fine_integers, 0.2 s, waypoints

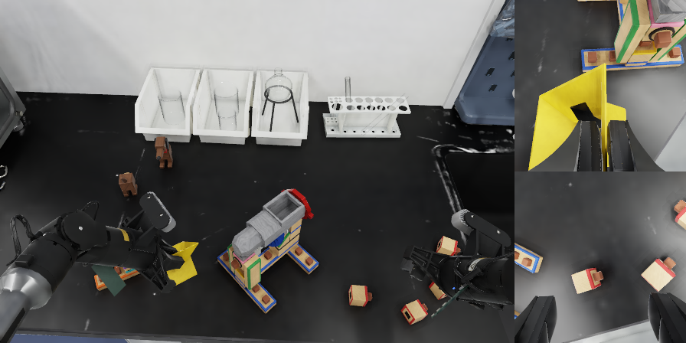R 284 -249 177, 43 18 -88, -30 -89 -33, 56. L 309 192 148, 31 -48 -82, -77 -63 7, 3. Camera -1 24 766, 65 3 -76, 5 -100 0
28384,-24876,17733,-27600,5432,-5823,5600,30943,19242,14820,24752,-11421,7263,290

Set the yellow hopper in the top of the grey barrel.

28381,-24860,17756,-27590,5419,-5825,5620,31934,19625,15973,24975,-11358,8105,0
